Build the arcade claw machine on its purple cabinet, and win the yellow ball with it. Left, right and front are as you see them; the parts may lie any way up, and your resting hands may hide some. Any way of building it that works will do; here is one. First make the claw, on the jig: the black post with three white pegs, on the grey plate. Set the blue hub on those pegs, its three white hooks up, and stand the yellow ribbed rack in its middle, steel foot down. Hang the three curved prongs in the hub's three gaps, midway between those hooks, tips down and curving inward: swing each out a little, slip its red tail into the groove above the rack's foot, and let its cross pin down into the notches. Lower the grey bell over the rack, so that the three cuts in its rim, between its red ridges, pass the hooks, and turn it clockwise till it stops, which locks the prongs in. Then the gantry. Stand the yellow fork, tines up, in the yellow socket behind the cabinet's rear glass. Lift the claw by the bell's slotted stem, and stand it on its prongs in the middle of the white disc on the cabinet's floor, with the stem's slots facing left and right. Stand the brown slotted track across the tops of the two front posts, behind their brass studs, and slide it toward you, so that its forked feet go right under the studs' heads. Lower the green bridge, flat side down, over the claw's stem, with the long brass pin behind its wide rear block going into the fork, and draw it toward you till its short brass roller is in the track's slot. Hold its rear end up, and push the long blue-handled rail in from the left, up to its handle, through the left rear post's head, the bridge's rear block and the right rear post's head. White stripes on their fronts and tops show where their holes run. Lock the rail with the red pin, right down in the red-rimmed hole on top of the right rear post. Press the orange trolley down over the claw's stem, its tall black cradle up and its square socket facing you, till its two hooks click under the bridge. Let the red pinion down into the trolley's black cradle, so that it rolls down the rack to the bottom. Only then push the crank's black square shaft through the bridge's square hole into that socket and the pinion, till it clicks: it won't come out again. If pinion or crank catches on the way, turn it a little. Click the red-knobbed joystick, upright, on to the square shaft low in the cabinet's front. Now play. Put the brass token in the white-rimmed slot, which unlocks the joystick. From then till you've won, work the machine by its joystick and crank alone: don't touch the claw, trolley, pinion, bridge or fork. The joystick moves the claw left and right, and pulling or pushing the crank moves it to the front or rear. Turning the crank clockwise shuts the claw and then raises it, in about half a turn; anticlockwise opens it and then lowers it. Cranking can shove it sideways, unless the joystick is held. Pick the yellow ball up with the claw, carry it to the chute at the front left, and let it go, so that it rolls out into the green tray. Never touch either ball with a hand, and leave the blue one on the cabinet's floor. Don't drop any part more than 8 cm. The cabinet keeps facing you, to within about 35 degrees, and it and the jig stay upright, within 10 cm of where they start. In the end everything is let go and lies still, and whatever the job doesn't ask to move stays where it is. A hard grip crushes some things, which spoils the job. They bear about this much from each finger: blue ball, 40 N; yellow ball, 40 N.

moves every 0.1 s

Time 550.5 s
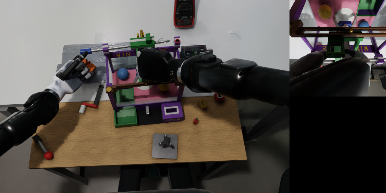C566 R498665343496581559400502491015e566599287 L450668358575457551493571570015e392649267

L503489505502498499490e503508499
L504490504502498497490
L501490504502498498490
L501491504
L501490504
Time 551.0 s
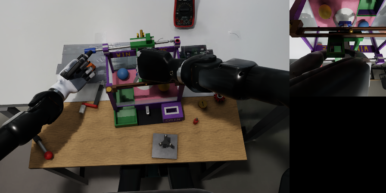C566 R498665343496581559400502491015e566599287 L453668358574457551493571570015e394651268

L501490504
L503490504
L504490504e504507500
L506490505e505508500
L508492504
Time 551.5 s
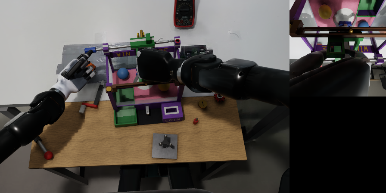C566 R498665343496581559400502491015e566599287 L453668359574457552491570571015e394653267

L500500500500500500490
L500500500
L501498501
L501497501
L501497501
L501494500500500498490
L501491500500501497490
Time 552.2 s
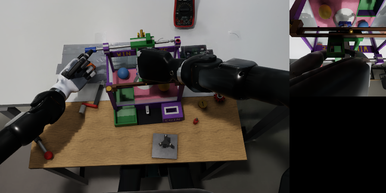C566 R498665343496580559400502491015e566599287 L454668359574457552491570571015e394654267

L501491501
L503491501
L505490501
L507490501500501497490
L510492501500501497490e505506501
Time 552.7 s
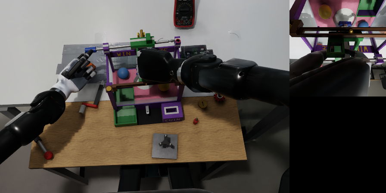C566 R498665343496580559400502491015e566599287 L454668359573457553491571570015e394654267

L512492501e506507502
L515493500501501497490
L517493500501502498490
L500500500500500500490
L500500500
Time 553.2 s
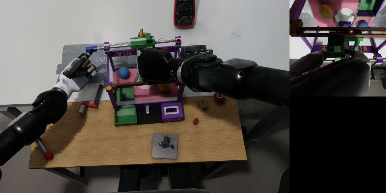C566 R499665344496580559400502492015e566599287 L454668360572457554490571570015e395656267

L502498500
L502497500
L501496499
L501494498501502498490
L503492498501503498490
L500500500500500500490
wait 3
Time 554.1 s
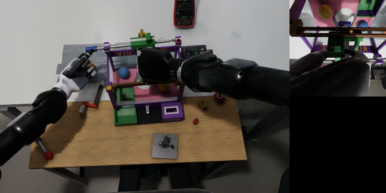C566 R499665344496580559400502492015e566599287 L454668360573457554490571570015e395655267

hold
R501499500500500500519
R502498500500500500519
R501498499500500500514
R503500501500500499505
R503497501
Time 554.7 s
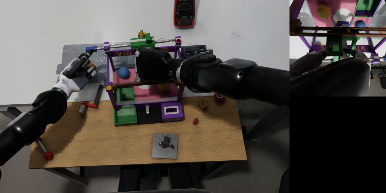C566 R497664343495580559401501490024e566598287 L454668360573457554490571570015e395656267

R503492501
R503478502
R504466504
R504473505
R504487505
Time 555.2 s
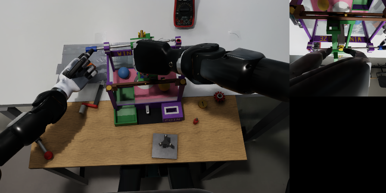C566 R496654343494580559401501489024e566593284 L454668360573457554490571570015e395656267

R505500503
R506503502
R506503502
R506503502
R505503502
R503502502
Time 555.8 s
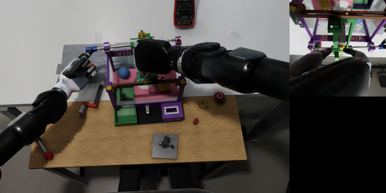C566 R497653343495580560401501489024e566592284 L454668360573457554490571570015e395655267

R502501501
hold
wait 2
L499498499500502499490
L498497498
L499497498501503499490
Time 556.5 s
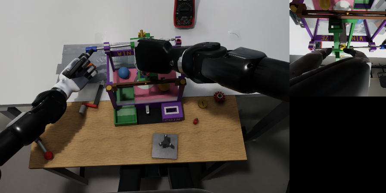C566 R497653343495580560401501490024e566592284 L454668360573457553491571570015e395655267

L500500500500500500490
hold
hold
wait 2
L499498499501501500490
L498497499501502499490
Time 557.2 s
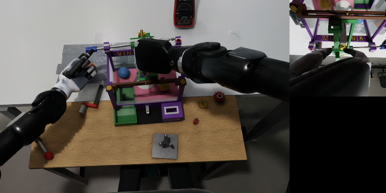C566 R497654343495580560401501490024e566592284 L454668360573457553492571570015e395655267

L499495499
L500493499
L503493499
L506494499
L507494499
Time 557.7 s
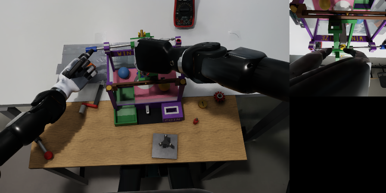C566 R497654343495580560401501490024e566592284 L454668360573457553492571570015e395655267

L509495499
L512496499
L514496499
L500500500500500500490
L500500500
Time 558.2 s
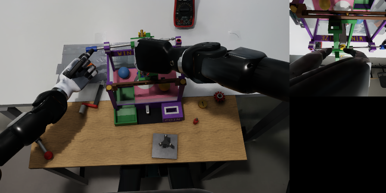C566 R497654343495580560401501490024e566592284 L454668360572457554491571570015e395656267

hold
L502498500
L502498499
L503497498501502500490
L505496498
L508495498
L509495498
L511496498
L514495499
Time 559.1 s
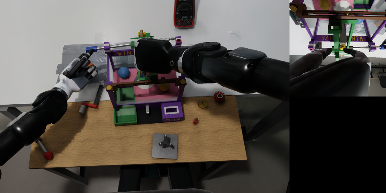C566 R497654343495580560401501490024e566592284 L454668360572457554490572569015e395655267

L516495499501503499490
L500500500500500500490
L500500500
hold
L502499500
L501498498501501499490
L500498496501502499490
L500497496502503499490
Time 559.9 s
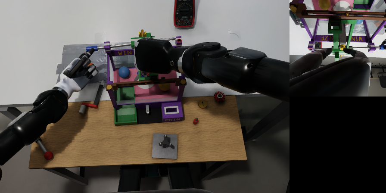C566 R497654343495580560401501490024e566592284 L454668360572457555490572569015e396655267

L501495496502503499490
L500500500500500500490
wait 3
L499498499501501499490
L498496498
L499496497501502499490
L500495496502503499490
L500500500500500500490
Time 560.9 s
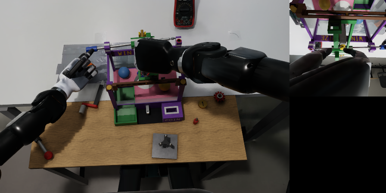C566 R497654343495580560401501490024e566592284 L454668360573457553492571570015e395655267

L500500500500500500490
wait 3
L499498499
L498497499501501499490
L500495499
L502494499
L505494499
L507495499
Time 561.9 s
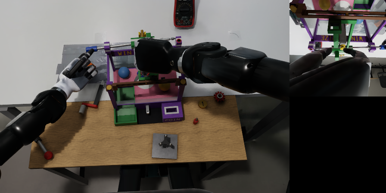C566 R497654343495580560401501490024e566592284 L454668360573457553491571569015e395655267

L509497499
L511497499
L513497499
L516497499
L500500500500500500490
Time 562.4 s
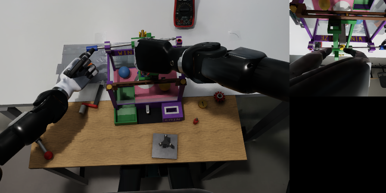C566 R497654343495580560401501490024e566593284 L455668360572457555490571569015e396655268

L500500500
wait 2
R501508501503501501500
R502514502506502501500
R503516500505502501500
R502514499503502501500
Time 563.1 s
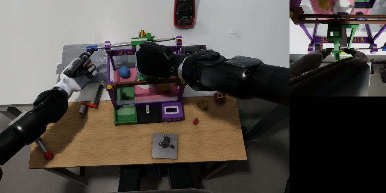C566 R498658344495577564400500493024e567595285 L455668360572457554490571569015e396655268

R500511500
R500510500502501500500
R499507500
R499507499
R499507500
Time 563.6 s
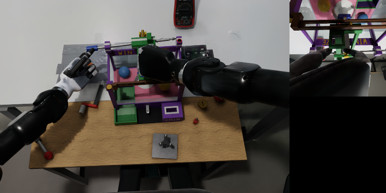C566 R499661344496575565400499495024e568598286 L455668360572457554491571569015e396655268

R498508500
R497506499
R498503500
hold
hold
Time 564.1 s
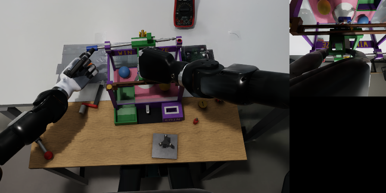C566 R499663344496576565400500495024e568599286 L455668360572457554491571569015e396655268

R498499500
R498500500
R498500500
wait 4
R499502500
R499503500
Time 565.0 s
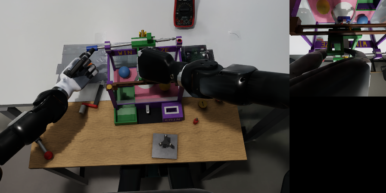C566 R499663344496575566400500495024e567599287 L455668360572457554491571569015e396655268

R499505500
R500506500
R500507500
R500507500
R500504500
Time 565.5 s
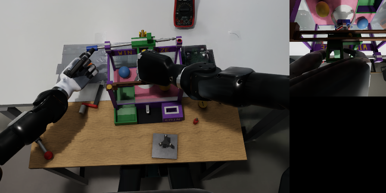C566 R498666344496575566400500495024e567601287 L455668360572457554491571569015e396655268

hold
hold
hold
R502500501501500500473
R503500500501500500473
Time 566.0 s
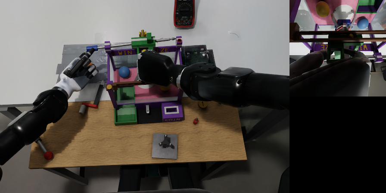C566 R498666344496575566400500495015e567601287 L455668360572457554491571569015e396655268

R503500500500500500490
R502500500500500500490
R501501499500500500490
hold
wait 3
L497500499
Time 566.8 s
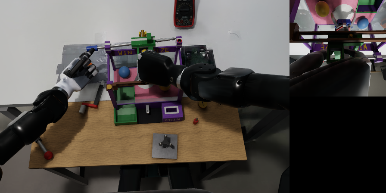C566 R498666344496574567400500494015e567602287 L455668360572457554491571569015e396655268

L493500499
L490499500
L487499500
L484499500500500500490
L479499501500500501490
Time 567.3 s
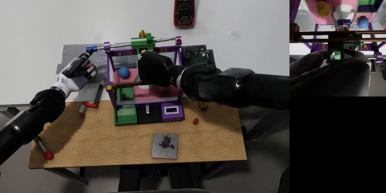C566 R498666344496574567400500494015e567602287 L454668360574457551493572569015e395655267

L475499502501500501490
L473499503
L473499504501498501490
L474500504500498501490
L472499504
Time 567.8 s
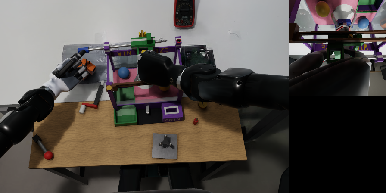C566 R498666344496574567400500494015e567602287 L448668359576457548496571570015e392653265

L470499504500498501490
L468499504
L468499504501497501490e492499493
L468499504501496501490
L467500504501495501490
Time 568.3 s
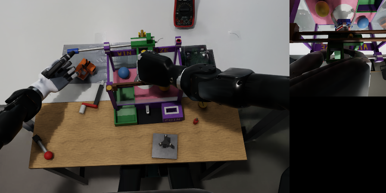C566 R498666344496574567400499494015e567602287 L439668358578457547498572570015e389652263

L465500504501495501490
L465500504500495501490
L465499504500495501490
L465499504501496501490
L472499504501495501490
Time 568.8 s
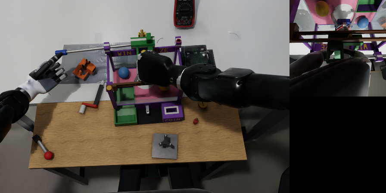C566 R498666344495574567400499494015e567602287 L431669358577457547498572569015e387651261

L474497504501495501490
L475497504501496502490e495490499
L473498504501496502490e495489499
L478497504501496502490
L479495505502495501490
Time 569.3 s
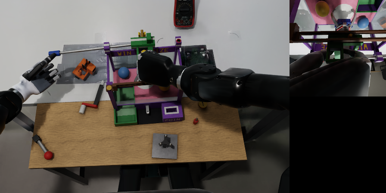C566 R498666344496574567400499494015e567602287 L426669357577457547498572569015e386649261

L480496505502495501490
L478495505501495501490
L477495505501495501490
L477495505501496502490
L480496505502496502490e497492500
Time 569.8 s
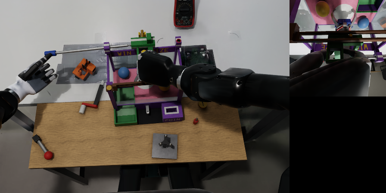C566 R498666344496574567400500494015e567602287 L423669357577457547498573569015e385648261

L483495504502495502490
L487496504502496502490
L486496504501496502490
L487496504501496501490
L487496504502496501490
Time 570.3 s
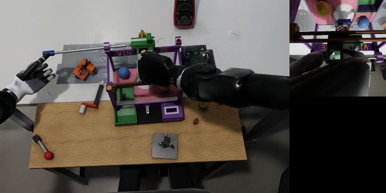C566 R498666344496574567400500494015e567602287 L421668357577457548497572569015e385647261

L489497504501496501490
L493499503
L495499502
L498500501
L498500501
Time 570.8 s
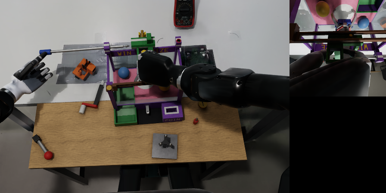C566 R498666344496574567400500494015e567602287 L419668358576458549495572569015e385646261

hold
hold
R498499499498499499490
R497499499495499499490
R497499498494499499490
R498498499495500500490
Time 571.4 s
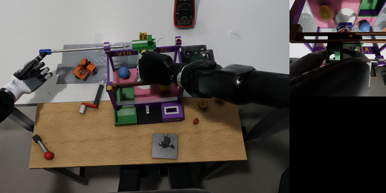C566 R499667343498579562400502494015e566601287 L419668358576458550494572569015e385646261

R498499500495500500490
R498499500495500500490
R498498501497500500490
R498497501
R498497501
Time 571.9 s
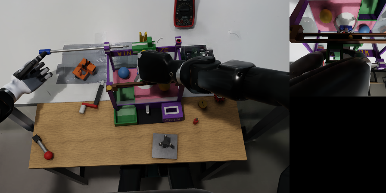C566 R499668343498582557400502494015e565601287 L419668358576458550494572569015e385646261

R499497501
R498497501
R498497501
R499497501
R499498500
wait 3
R501501500502500500490
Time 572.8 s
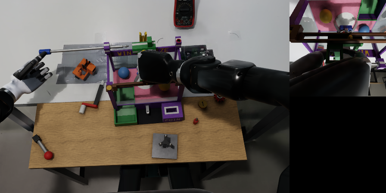C566 R499668343498582557400502494015e565600287 L419668358576458550494572569015e385646261

R501502501504500500490
R501502502503500500490
R502502501
R502502500
R502502500
R501502500
R501503500
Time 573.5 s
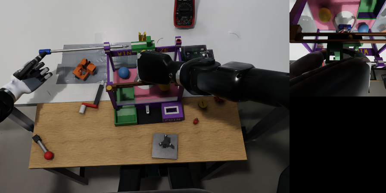C566 R499668343498581559400502493015e565601287 L419668358576458550494572569015e385646261

R501502500
hold
hold
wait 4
L502500498
L504500496500499501490
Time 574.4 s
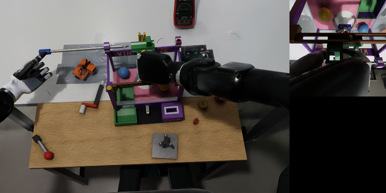C566 R498668343497580559400502493015e565601287 L419668358576458550493572570015e384646260

L505499497
L506500498
L508501499
L509501499
L510500500
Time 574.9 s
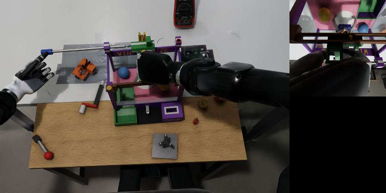C566 R498668343497580559400502493015e565601287 L421667358576459551492571570015e384646260

L510499500
L507499500
L508499500
L510500500
L512501500
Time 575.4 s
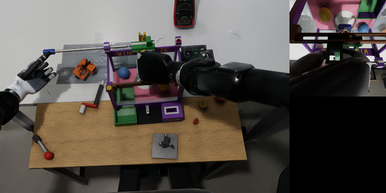C566 R499668343498580559400502493015e565601287 L423667358575459552491572569015e384646260

L511501500
L512501500
L514501500
L517501500
L517501499
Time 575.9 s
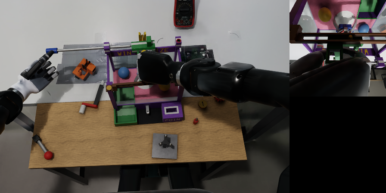C566 R499668343498580559400502493015e565601287 L425667358575459552490571569015e384646260

L515500499
L514500499
L515500499
L513500499
L513500499
